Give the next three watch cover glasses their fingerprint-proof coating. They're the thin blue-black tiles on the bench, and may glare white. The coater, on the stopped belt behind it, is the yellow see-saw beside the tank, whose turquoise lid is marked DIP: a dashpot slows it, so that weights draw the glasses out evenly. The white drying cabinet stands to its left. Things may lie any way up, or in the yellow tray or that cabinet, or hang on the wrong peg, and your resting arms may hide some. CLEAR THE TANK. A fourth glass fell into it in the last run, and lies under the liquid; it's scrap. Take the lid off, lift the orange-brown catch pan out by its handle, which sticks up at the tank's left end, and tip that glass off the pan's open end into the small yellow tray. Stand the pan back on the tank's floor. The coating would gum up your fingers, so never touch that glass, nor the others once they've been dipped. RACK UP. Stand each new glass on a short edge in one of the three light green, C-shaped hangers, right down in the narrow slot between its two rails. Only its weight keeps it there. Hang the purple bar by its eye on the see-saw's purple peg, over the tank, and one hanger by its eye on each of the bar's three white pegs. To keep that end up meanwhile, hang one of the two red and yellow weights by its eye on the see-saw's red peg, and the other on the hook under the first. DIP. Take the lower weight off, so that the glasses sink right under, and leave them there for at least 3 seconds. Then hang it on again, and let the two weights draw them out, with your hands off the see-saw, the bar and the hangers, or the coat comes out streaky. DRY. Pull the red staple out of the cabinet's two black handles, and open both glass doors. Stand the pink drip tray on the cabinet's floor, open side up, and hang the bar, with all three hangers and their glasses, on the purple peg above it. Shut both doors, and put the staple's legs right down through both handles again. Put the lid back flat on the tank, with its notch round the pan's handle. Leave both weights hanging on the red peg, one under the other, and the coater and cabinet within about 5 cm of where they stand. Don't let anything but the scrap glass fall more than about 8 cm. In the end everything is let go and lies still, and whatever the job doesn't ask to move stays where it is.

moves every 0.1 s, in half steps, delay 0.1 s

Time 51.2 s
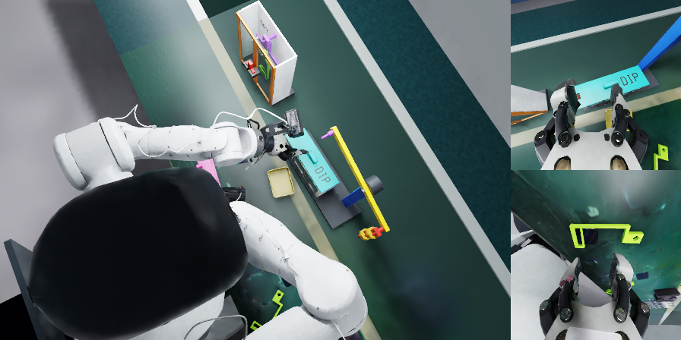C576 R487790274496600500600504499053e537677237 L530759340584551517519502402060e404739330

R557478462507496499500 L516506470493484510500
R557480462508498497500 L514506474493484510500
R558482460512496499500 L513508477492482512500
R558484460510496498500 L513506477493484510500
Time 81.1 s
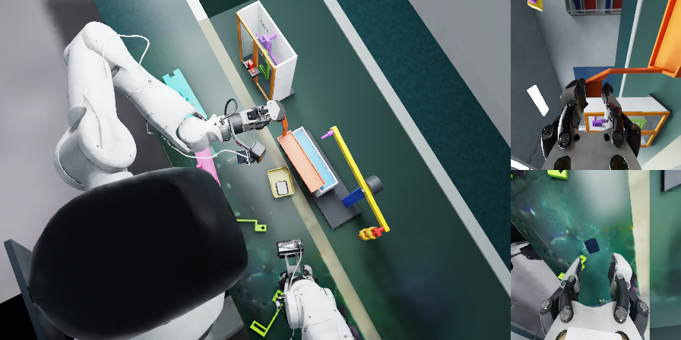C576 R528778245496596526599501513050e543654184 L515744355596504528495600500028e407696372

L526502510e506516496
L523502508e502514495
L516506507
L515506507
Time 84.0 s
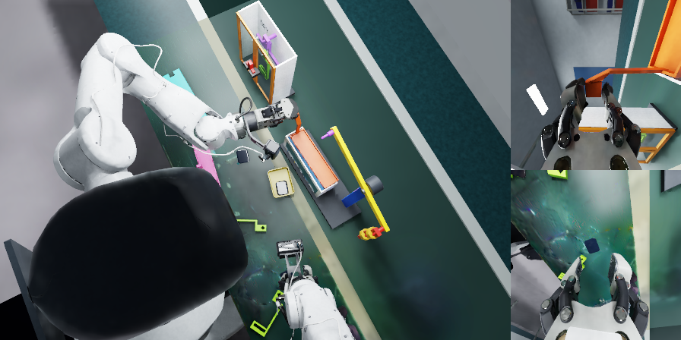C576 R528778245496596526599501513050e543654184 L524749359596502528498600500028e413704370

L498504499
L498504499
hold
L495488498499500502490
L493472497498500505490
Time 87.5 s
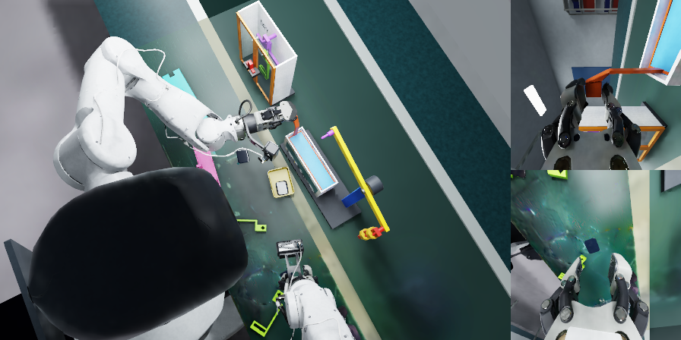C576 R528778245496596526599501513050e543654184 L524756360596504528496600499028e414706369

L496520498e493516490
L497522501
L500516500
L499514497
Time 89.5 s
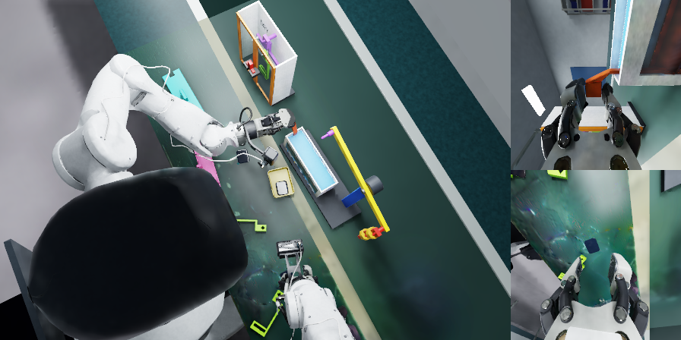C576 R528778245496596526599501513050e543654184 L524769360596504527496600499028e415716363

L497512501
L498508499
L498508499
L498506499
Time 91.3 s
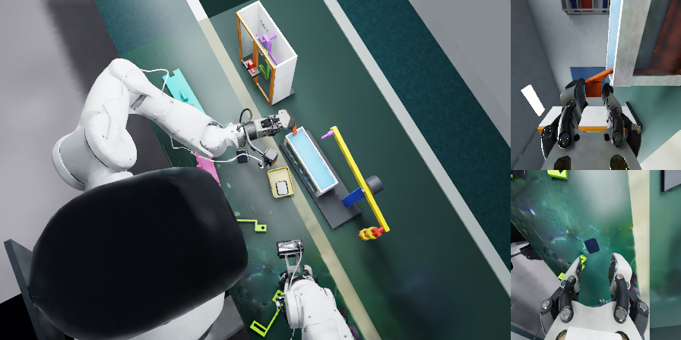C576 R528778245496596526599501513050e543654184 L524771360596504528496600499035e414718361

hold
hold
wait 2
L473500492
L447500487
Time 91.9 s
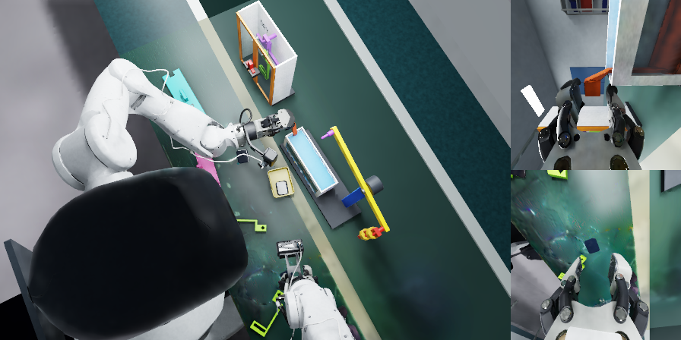C576 R528778245496596526599501513050e543654184 L523771359596504528496600499043e413718362

L429502496487496499492
L428498509475494493492
L446494522469492490495
L466494531467492491500e466490498
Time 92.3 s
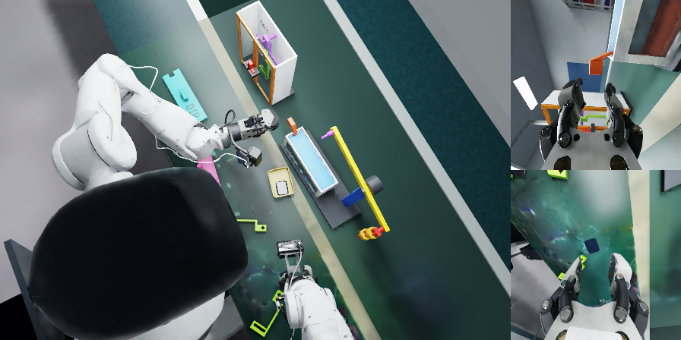C576 R528778245496596526599501513050e543654184 L510771360595504530500599487036e407714363

L476490533467492490500e468492494
L474488539467490490500
L476488538467492490500
L479486537468492488500
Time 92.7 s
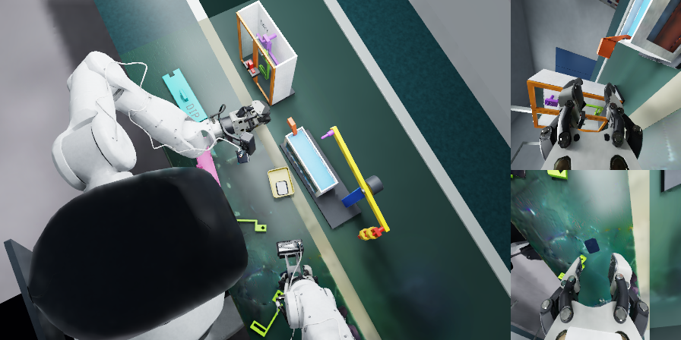C576 R528778245496596526599501513050e543654184 L505770367594506535508592463036e401712363

L474490537467490490500
L474490537467490490500
L477486536468490488500e463494485
L477488536467492490500e458496481
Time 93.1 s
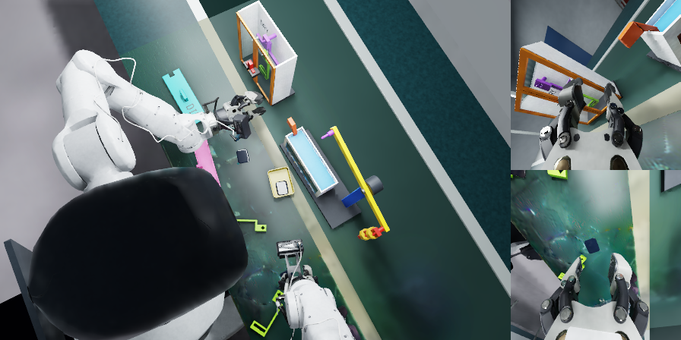C576 R528778245496596526599501513050e543654184 L500768375592507539518579442036e396709362

L474490537466490489500
L474488537467490490500
L477488536467492490500
L477488536467492490500e472486489
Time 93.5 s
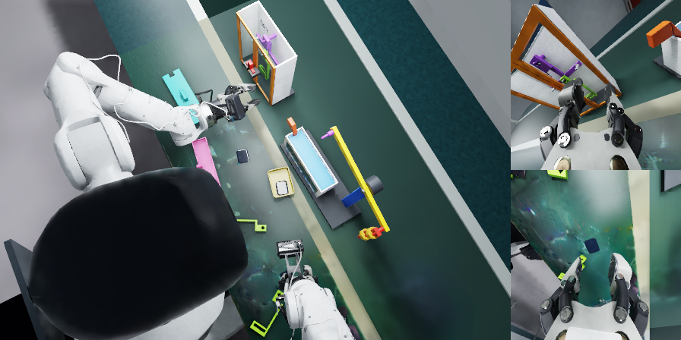C576 R528778245496596526599501513050e543654184 L495767382590511543529560425036e389707359

L477488536467490490500e470486489
L474490537467490490500
L477490536467492490500
L476488538467492490500
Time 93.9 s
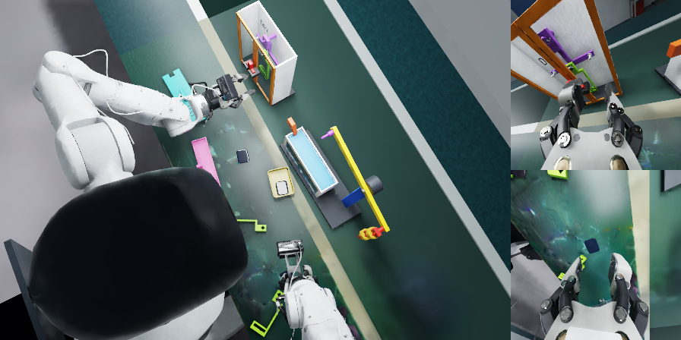C576 R528778245496596526599501513050e543654184 L490766389588516546538537415036e384704358

L486490520483496494500
L488492517485496495500
L489494519479494493500
L487490523481494494500
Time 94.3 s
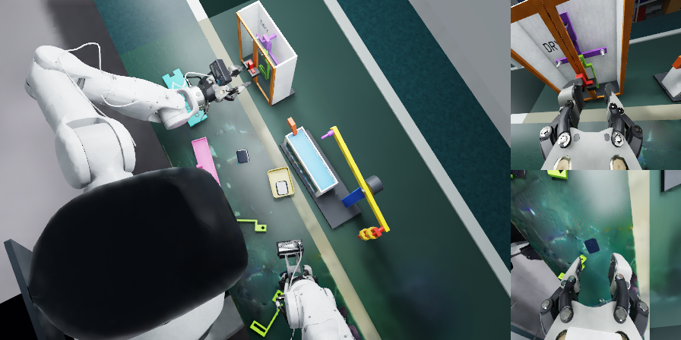C576 R528778245496596526599501513050e543654184 L487765394586519547543520412036e382699359

L492494512491498496500
L496494509493500497500
L492496512488498497500
L491494516490496498500
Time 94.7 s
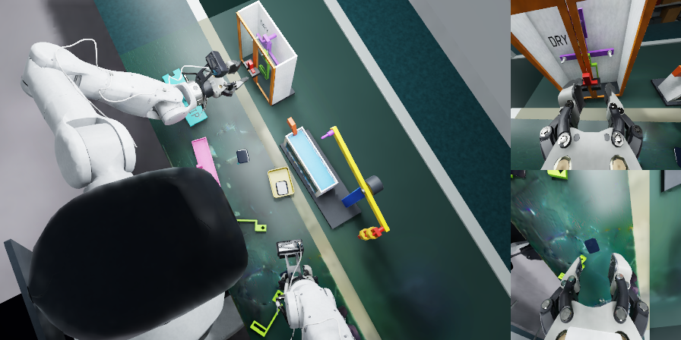C576 R528778245496596526599501513050e543654184 L485764396586521547546510412036e381697359

L494496513491496496500
L495496511489498495500
L493494510491498496500
L494496508
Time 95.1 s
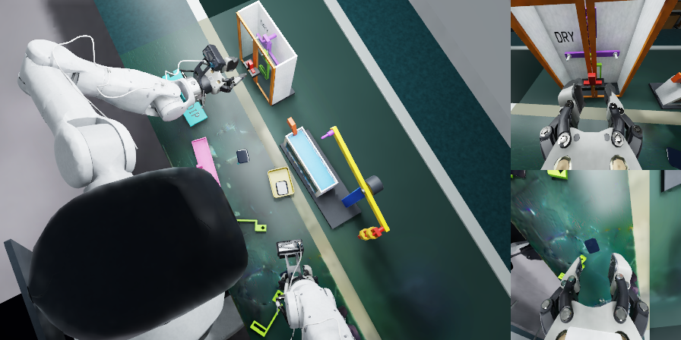C576 R528778245496596526599501513050e543654184 L483764399585522547548502412036e381695360

hold
hold
hold
L514502508
L524504515
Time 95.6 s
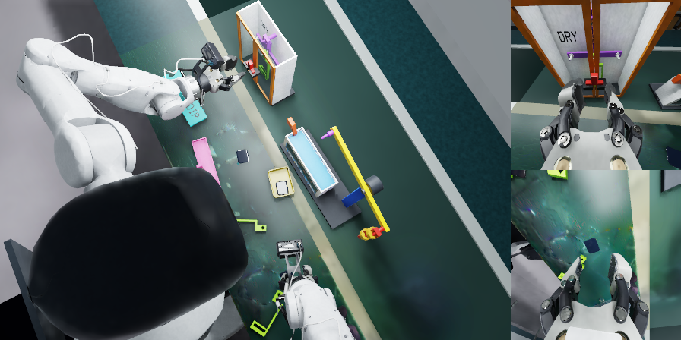C576 R528778245496596526599501513050e543654184 L483764400585522547548501412036e381695360

L523504517503500499500
L518502515
L515504511
L516504509
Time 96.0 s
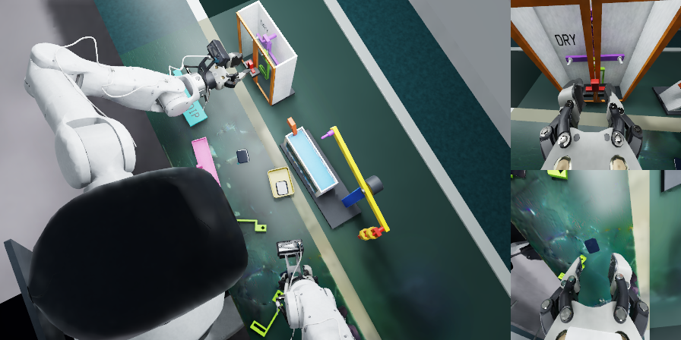C576 R528778245496596526599501513050e543654184 L487764402586521547548502412036e382698359

L509504504
L509502504
L511504505
L512504508
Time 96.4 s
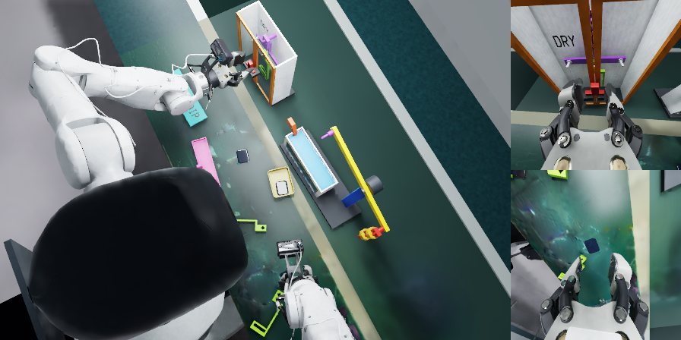C576 R528778245496596526599501513050e543654184 L489765404586521547548502412036e383700359

L508504506
L504502502501500498463
L500502500501500498463
L500502500500500500477
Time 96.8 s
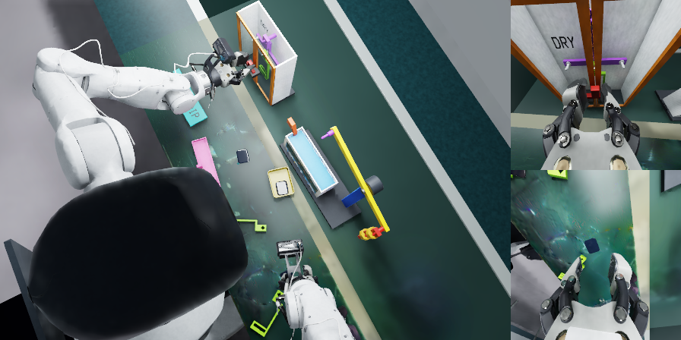C576 R528778245496596526599501513050e543654184 L491765404586520547548502412019e384702359

L500502500500500500485
L500502500500500500485
L500502500500500500485
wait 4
L500488500
L500474500
L500464500
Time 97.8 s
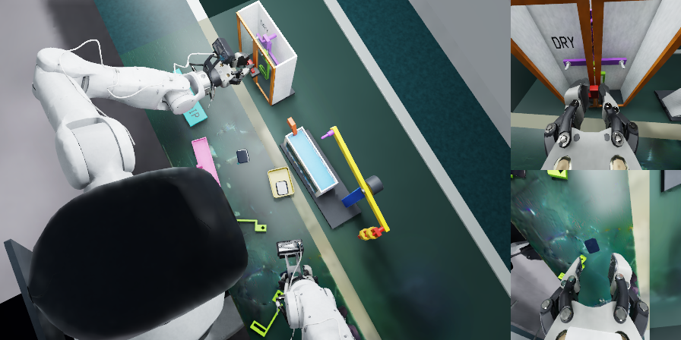C576 R528778245496596526599501513050e543654184 L491764404586520547548501412015e384701359

L502464501
L495468496
L489468491
L468480474499502502490
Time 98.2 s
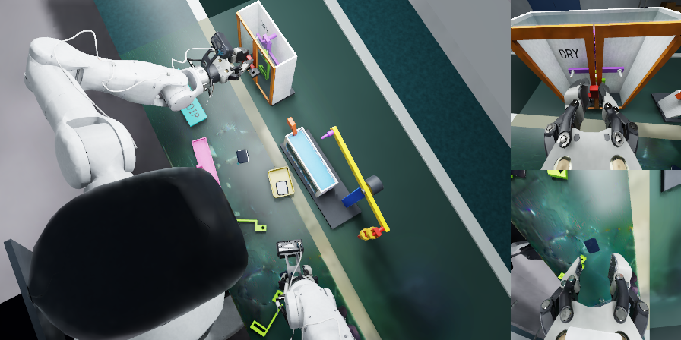C576 R528778245496596526599501513050e543654184 L490758404586520548548502412015e383694362

L449490462498502504490
L462502467
L473518457490502517490e486468496
L475524449483500527490e471474482
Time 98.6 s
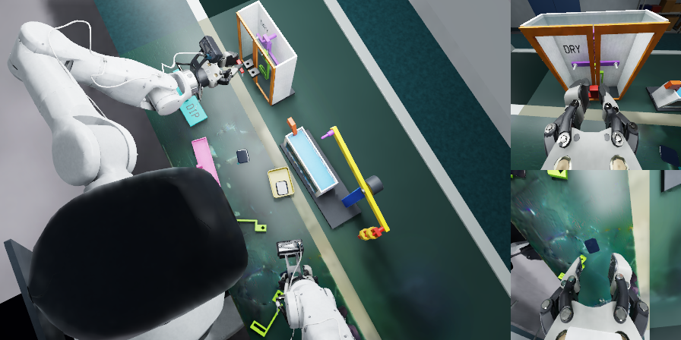C576 R528778245496596526599501513050e543654184 L482756399585524547548502412015e382684363

L484526444481502531490
L490530454481500531490
L498528455482502529490
L501528454480502528490
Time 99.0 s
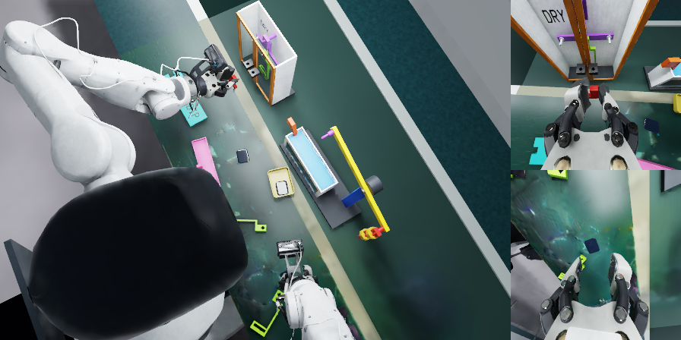C576 R528778245496596526599501513050e543654184 L479762390576549542548501412015e378680361

L501528454480502528490e506502505
L503526455482502529490e515502511
L505522456482500529490
L506524454482502529490
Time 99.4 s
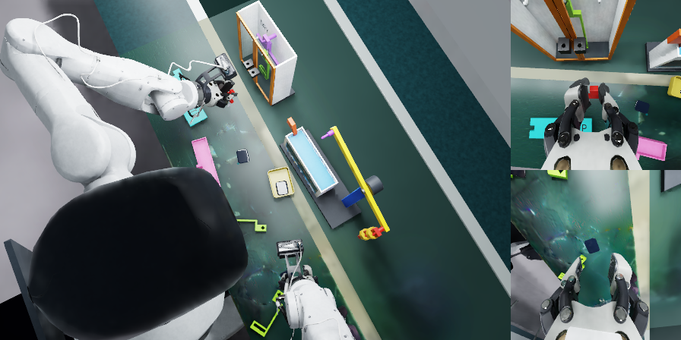C576 R528778245496596526599501513050e543654184 L477768381562571533548499412015e381679363

L506526454482504529490
L505526456482504529490
L502526457482502529490
L499528460483502532490
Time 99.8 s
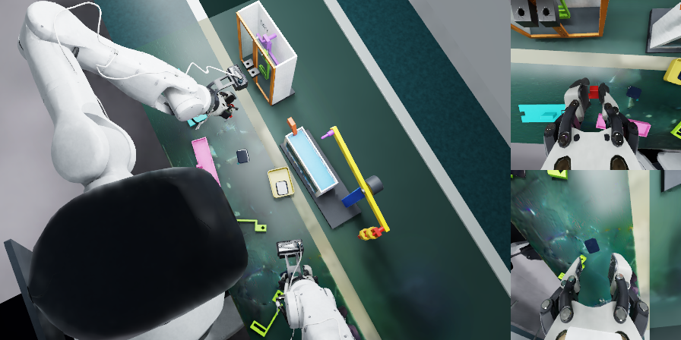C576 R528778245496596526599501513050e543654184 L478773372544587521548497413015e393675370

L499530460483504532490
L500530461484504530490
L499530460483502532490
L499530458481502531490
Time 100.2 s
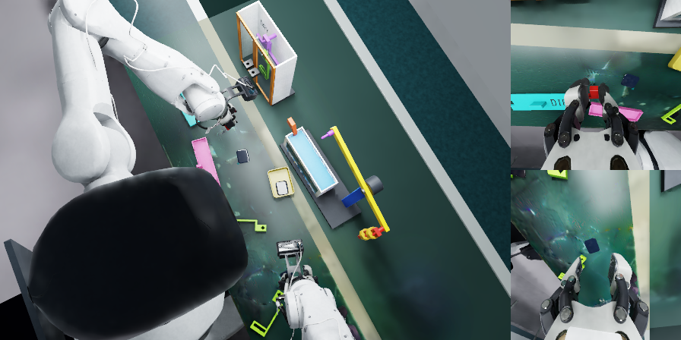C576 R528778245496596526599501513050e543654184 L478779364522597508549496413015e412669376

L501532459482504529490
L500532462484502530490e601492496
L500520476492502518490e573490494
L502520490496504509490
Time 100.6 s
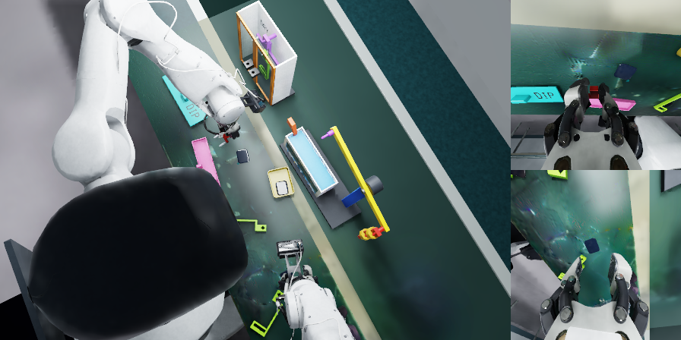C576 R528778245496596526599501513050e543654184 L478784357502600496550495413015e430668376

L498526490494502508490
L498528490497500507490
L498522490498500505490
L500518491498500505490e537496491
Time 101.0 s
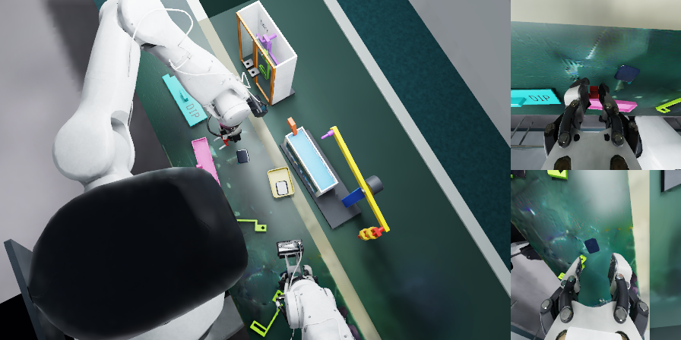C576 R528778245496596526599501513050e543654184 L478789356496600493550496413015e438669375

L502514492498502505490e540492490
L502514496
L500514496498500504490
L497514492
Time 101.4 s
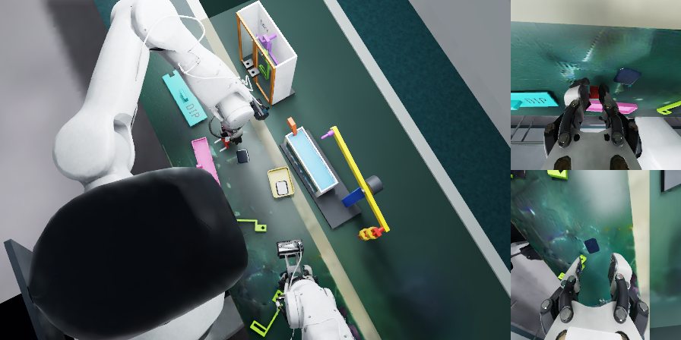C576 R528778245496596526599501513050e543654184 L478792355493599491549496413015e443669374

L501508494e523496493
L501504494e520492494
hold
hold
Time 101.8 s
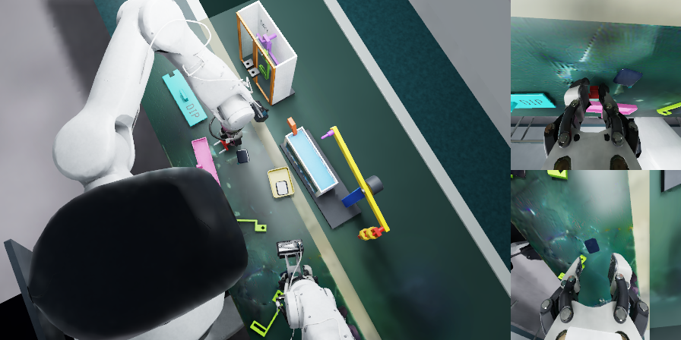C576 R528778245496596526599501513050e543654184 L478794354492599490550496413015e446669373

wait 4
L501504498
L500508500
L500508500
L500508500e521496492
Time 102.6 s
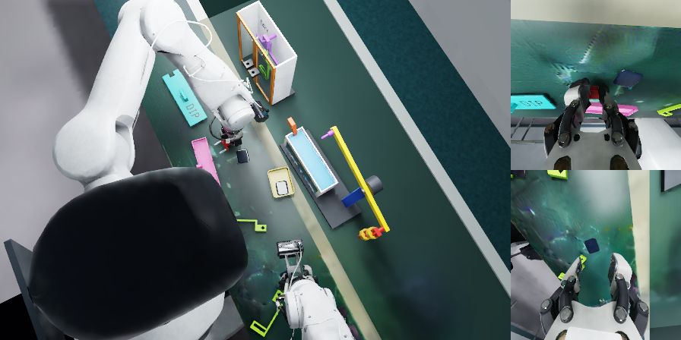C576 R528778245496596526599501513050e543654184 L478794354492599491550496413015e447670372

L501508498e525492489
L498506504
L498506504
L499506502
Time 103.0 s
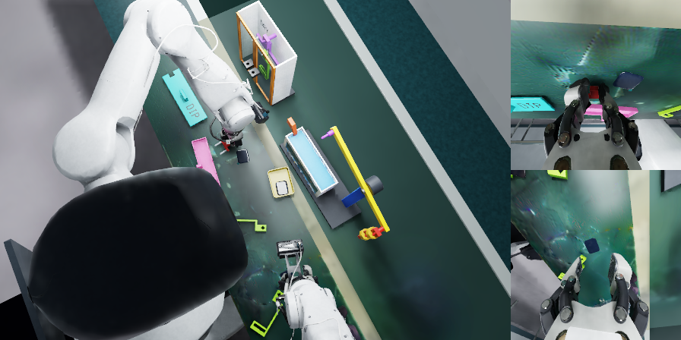C576 R528778245496596526599501513050e543654184 L479796354492599491550496413015e450669371

L498506499e517496492
L498506499e520492489
L500500500
hold
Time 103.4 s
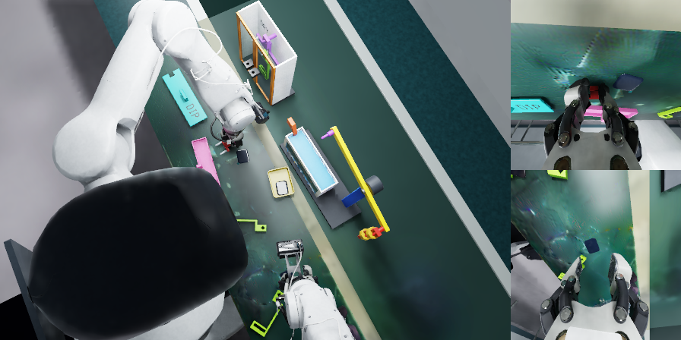C576 R528778245496596526599501513050e543654184 L479796354492599490550495413015e453668370

hold
hold
L500502500500500500521
L500502500500500500521
L498500499500500500517
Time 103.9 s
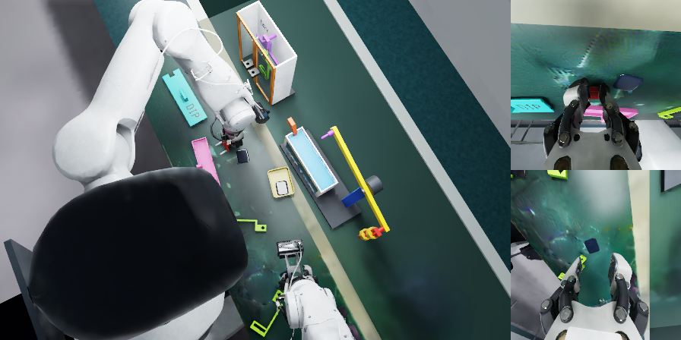C576 R528778245496596526599501513050e543654184 L479796354492599491550496413025e453668370

hold
hold
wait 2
L501472503499498497500
L501444503
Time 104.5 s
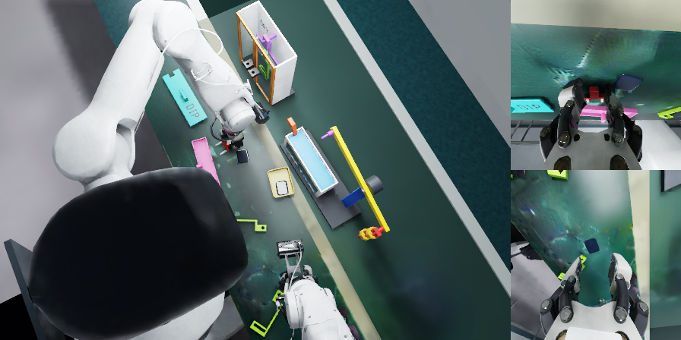C576 R528778245496596526599501513050e543654184 L479796353493599490550495413035e452667370

L507444514499488484500
L512456523497478472500
L504472526495474472500
L506478525496476470500
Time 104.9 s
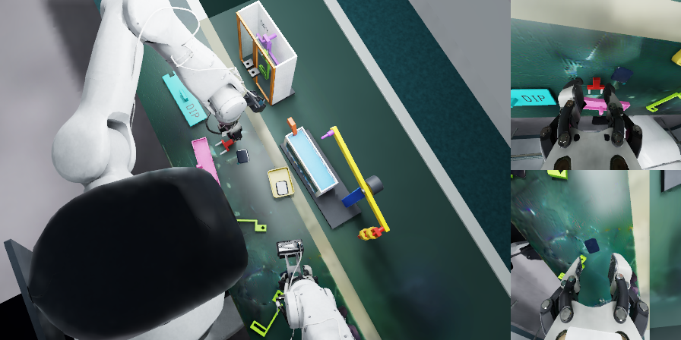C576 R528778245496596526599501513050e543654184 L479787357506599489557487419035e439662373

L506482525496476470500
L506482525496476470500
L508482526496476470500
L506482525495474472500
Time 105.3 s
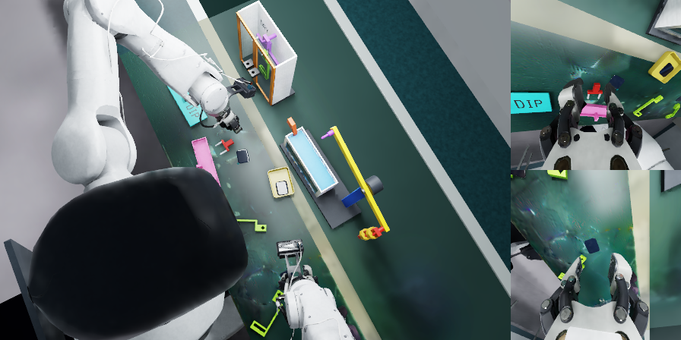C576 R528778245496596526599501513050e543654184 L479784362530595490565472430035e420663376

L506484525495474472500
L508484526496476470500
L508484526496476470500
L508484526496474470500
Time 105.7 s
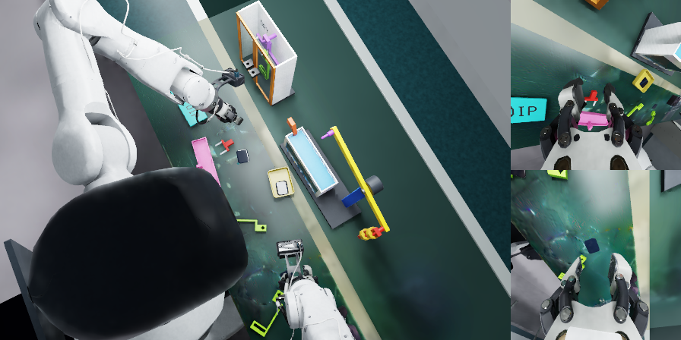C576 R528778245496596526599501513050e543654184 L480781367551586495569456442035e402670373

L508484526494474469500e394578452
L508484526494474469500
L508484530496474470500
L506488531496476470500
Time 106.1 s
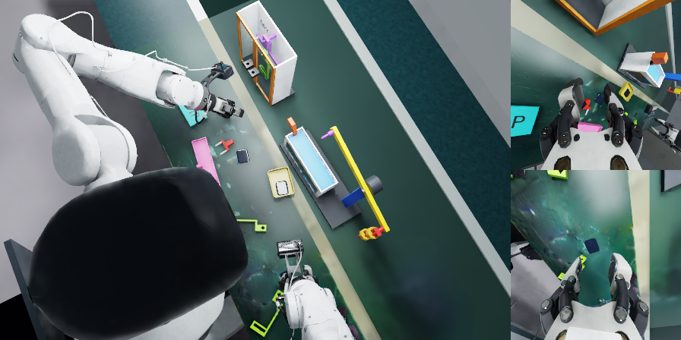C576 R528778245496596526599501513050e543654184 L481779371569573503566439456035e384682365

L504492530496476470500
L502494529497474472500
L505492528495476472500
L505492528496476470500
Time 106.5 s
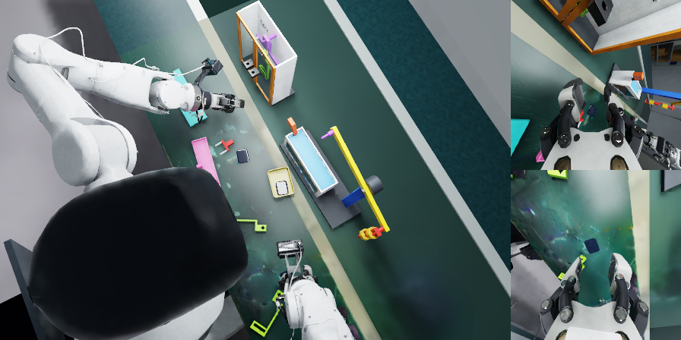C576 R528778245496596526599501513050e543654184 L482778376581556515558425469035e378690358

L503494532498474471500
L505494528495476472500
L506494529495476472500
L506494531496476470500e494566451
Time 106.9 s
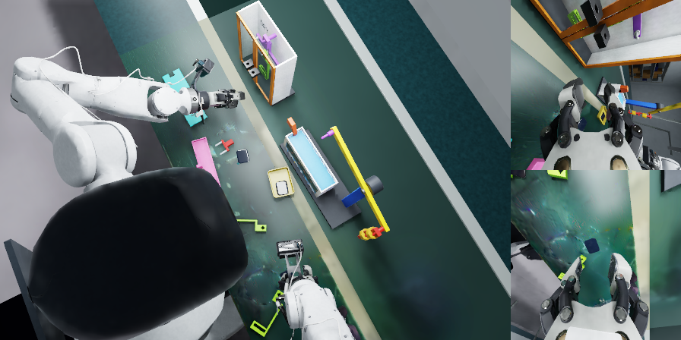C576 R528778245496596526599501513050e543654184 L483777380588538528545413480035e374701351

L505496528496476470500e499566449
L504496530496474470500
L506494529496474470500
L506496529495476472500
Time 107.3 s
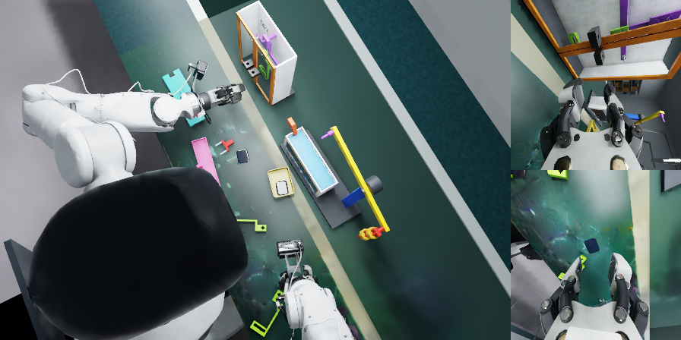C576 R528778245496596526599501513050e543654184 L484777385588519543527404488035e374713342

L503498517499486484500
L504500515500488487500
L504496520498484481500
L503498517498484481500
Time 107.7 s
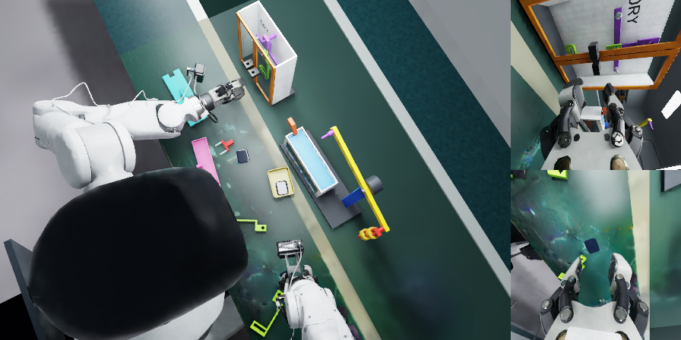C576 R528778245496596526599501513050e543654184 L486777389584508553514401492035e377721336

L502498510499492488500
L502500510498492490500
L502498514500488487500
L504498515499486484500
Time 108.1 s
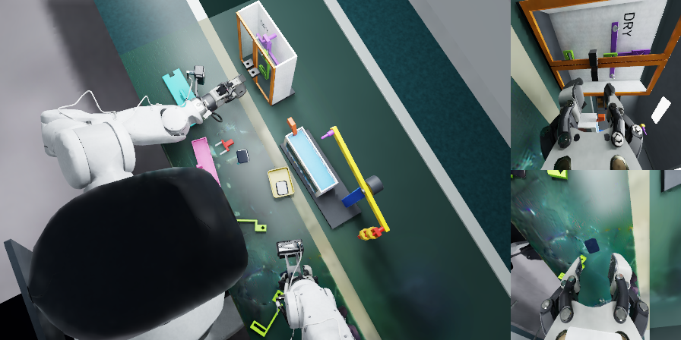C576 R528778245496596526599501513050e543654184 L487776391580500560505400494035e380725333

L502500514498488486500
L500500509499494493500
hold
hold
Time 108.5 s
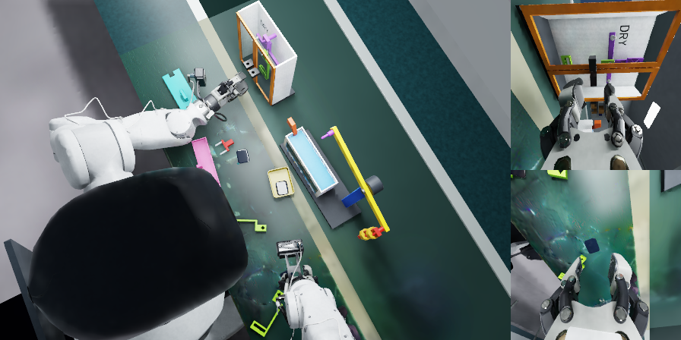C576 R528778245496596526599501513050e543654184 L487776393576495565498400495035e383729330

hold
L511500509
L519502515
L521502516500498500500
L518502513
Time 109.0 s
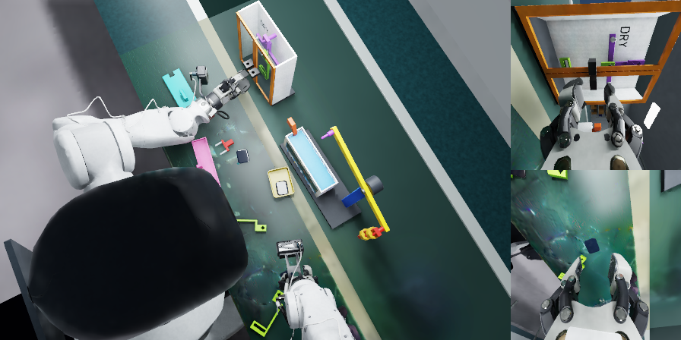C576 R528778245496596526599501513050e543654184 L490777395576495565498400495035e385730331

L512500508
L508500506
L509504509
L511502509
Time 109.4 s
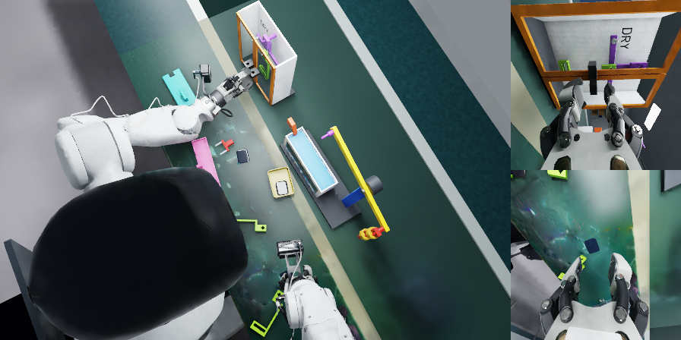C576 R528778245496596526599501513050e543654184 L492777397575495566498400495035e388731332

L512502508
L511502505
L505502502497500501495
L502500501497500501495
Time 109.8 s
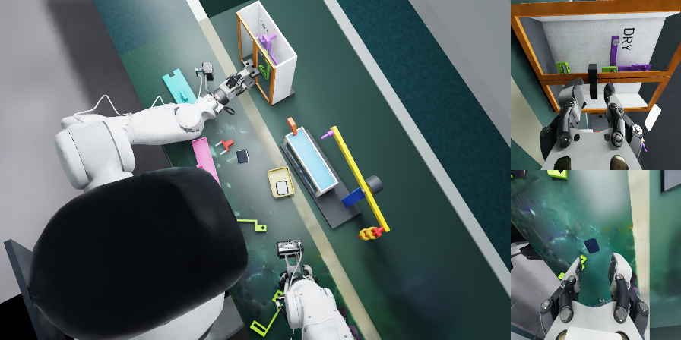C576 R528778245496596526599501513050e543654184 L494777399575495566498400495035e389732332

L503498499500500500490
L501500498500500500490
L500500500500500500490
L500500500500500500490
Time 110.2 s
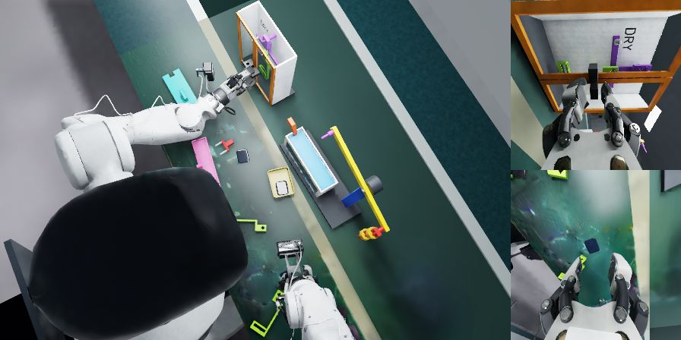C576 R528778245496596526599501513050e543654184 L494777398575496566498400496023e389732332

L500500500500500500490
L500500500500500500491
L500500500500500500493
L500500500500500500495
